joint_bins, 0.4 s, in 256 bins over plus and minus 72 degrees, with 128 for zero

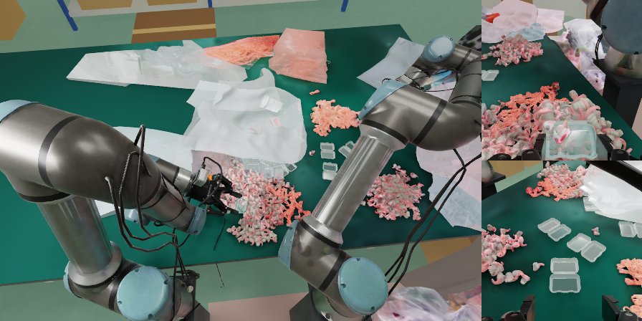R joints 50 -35 43 -52 -79 11, 592 -501 106, -42 60 -68, 82 57 0, 68. L joints 68 -73 151 -182 -150 -105, 275 37 94, -21 -85 -49, -97 24 0, 53. Camera -114 24 934, 55 -1 -83, -4 -100 -2

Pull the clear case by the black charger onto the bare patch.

128 128 128 128 128 128 198 127 141 126 111 121 121 41
